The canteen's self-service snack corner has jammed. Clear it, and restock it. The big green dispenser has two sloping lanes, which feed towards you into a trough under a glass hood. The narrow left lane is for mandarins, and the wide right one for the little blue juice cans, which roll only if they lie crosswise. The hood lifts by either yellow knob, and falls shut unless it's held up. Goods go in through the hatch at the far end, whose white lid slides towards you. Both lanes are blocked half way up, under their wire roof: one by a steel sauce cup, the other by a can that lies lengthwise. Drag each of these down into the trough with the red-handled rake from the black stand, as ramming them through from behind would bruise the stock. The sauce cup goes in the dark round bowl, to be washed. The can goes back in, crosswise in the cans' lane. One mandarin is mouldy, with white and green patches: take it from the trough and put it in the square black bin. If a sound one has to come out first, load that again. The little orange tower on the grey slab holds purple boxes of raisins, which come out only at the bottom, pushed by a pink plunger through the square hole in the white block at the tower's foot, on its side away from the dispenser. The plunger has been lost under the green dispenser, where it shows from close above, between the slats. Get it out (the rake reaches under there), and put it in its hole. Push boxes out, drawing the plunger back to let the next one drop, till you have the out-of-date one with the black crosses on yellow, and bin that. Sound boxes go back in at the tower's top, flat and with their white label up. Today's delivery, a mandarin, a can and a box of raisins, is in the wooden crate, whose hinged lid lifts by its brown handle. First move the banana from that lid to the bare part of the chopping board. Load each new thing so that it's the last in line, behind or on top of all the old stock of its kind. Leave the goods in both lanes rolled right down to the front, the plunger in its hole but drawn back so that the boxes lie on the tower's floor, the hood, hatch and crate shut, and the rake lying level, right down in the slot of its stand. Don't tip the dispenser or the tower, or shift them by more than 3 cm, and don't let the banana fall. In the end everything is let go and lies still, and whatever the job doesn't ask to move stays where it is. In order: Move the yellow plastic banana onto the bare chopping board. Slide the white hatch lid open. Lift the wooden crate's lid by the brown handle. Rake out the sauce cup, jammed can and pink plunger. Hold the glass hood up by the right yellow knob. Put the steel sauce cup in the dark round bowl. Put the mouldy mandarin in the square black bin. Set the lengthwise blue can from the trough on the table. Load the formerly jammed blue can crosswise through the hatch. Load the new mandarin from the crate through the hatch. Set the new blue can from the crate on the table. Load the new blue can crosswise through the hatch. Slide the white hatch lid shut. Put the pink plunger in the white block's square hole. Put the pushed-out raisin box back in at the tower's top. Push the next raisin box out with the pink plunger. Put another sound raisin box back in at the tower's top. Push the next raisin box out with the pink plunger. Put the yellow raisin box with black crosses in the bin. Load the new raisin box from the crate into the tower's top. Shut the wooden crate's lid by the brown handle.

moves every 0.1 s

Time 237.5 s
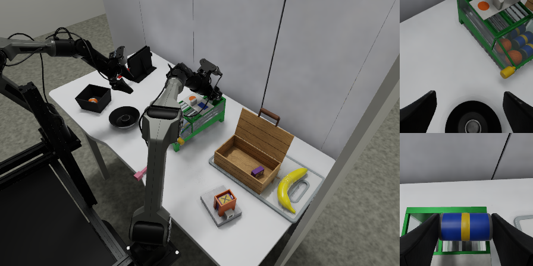C547 R516669468556565551567500426057 L435663469564577508514499401080

R499511500
R498513500
R498513501
R498512501
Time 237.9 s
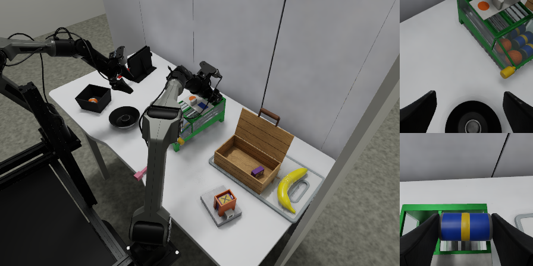C547 R516672467557565551567500426057 L435663469564577508514499401080

R498512501
R498511501
R498510500
R498510500
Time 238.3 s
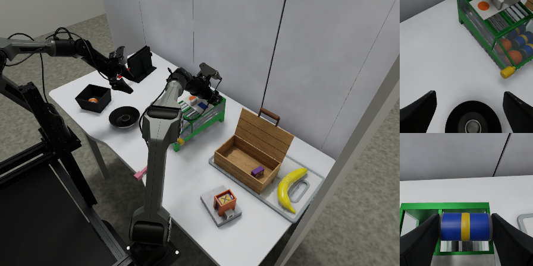C547 R516674468556565551567500426057 L435663469564577508514499401080

R498507500
R499505500
R499504500
R499504500
R499504500
R499504499
